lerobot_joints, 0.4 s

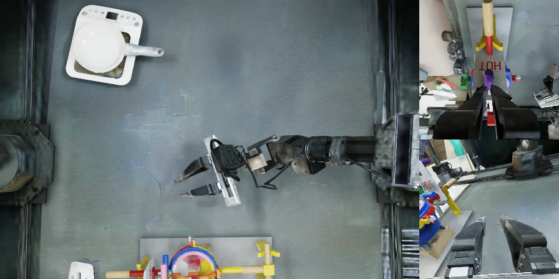R joints -6 27 34 -30 -59 27, -53 63 81, -36 93 -13, 92 32 -24, 22. L joints -47 -9 18 25 60 -57, -225 154 205, -1 -51 -86, 100 0 -1, 3. Camera 0 7 849, 7 0 -100, 0 -100 0
{"right_j1.pos": -5.7, "right_j2.pos": 27.2, "right_j3.pos": 34.3, "right_j4.pos": -30.4, "right_j5.pos": -58.6, "right_j6.pos": 27.2, "right_grip.pos": 36, "left_j1.pos": -46.9, "left_j2.pos": -8.5, "left_j3.pos": 17.9, "left_j4.pos": 25.3, "left_j5.pos": 60.2, "left_j6.pos": -57.0, "left_grip.pos": 5}

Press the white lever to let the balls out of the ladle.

{"right_j1.pos": -5.7, "right_j2.pos": 27.2, "right_j3.pos": 34.3, "right_j4.pos": -30.4, "right_j5.pos": -58.6, "right_j6.pos": 27.2, "right_grip.pos": 33, "left_j1.pos": -47.0, "left_j2.pos": -7.6, "left_j3.pos": 20.4, "left_j4.pos": 26.1, "left_j5.pos": 58.1, "left_j6.pos": -59.0, "left_grip.pos": 4}
